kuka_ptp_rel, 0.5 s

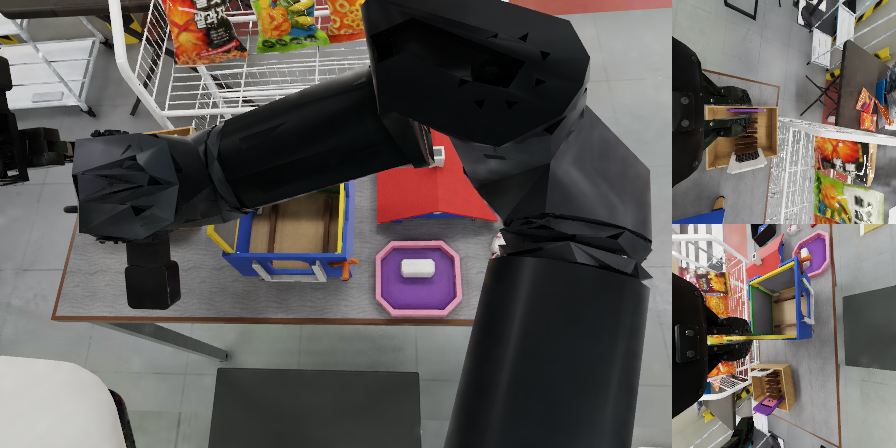R joints -106 -16 109 -113 21 15 77, 439 50 246, 43 -2 -90, 5 100 0, 6. L joints -48 53 -41 -88 113 55 55, 563 332 163, 47 4 -88, 8 -100 0, 17. Camera 135 -192 839, 37 11 -92, 0 -99 -12

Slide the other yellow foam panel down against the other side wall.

R: PTP_REL {A1 2.04, A2 -0.04, A3 0.21, A4 0.50, A5 2.13, A6 0.07, A7 0.12}
R: GRIP(0.0)
L: GRIP(18.1)
